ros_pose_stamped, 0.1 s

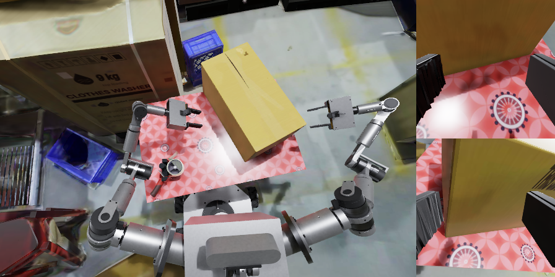R 429 -462 240, 4 88 -47, 93 14 34, 72. L 481 90 198, -5 -86 -50, -99 -3 14, 72. Camera 103 65 1116, 28 -2 -96, -7 -100 0
right_pose: {position: {x: 0.4294, y: -0.4617, z: 0.2400}, orientation: {x: -0.490, y: -0.705, z: -0.433, w: 0.275}}
right_gripper: {position: 0.0717}
left_pose: {position: {x: 0.4813, y: 0.0895, z: 0.1977}, orientation: {x: 0.645, y: -0.580, z: 0.313, w: 0.387}}
left_gripper: {position: 0.0720}

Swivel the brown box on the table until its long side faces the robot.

right_pose: {position: {x: 0.4347, y: -0.4579, z: 0.2290}, orientation: {x: -0.470, y: -0.716, z: -0.435, w: 0.280}}
left_pose: {position: {x: 0.4865, y: 0.0777, z: 0.1986}, orientation: {x: 0.631, y: -0.586, z: 0.326, w: 0.391}}
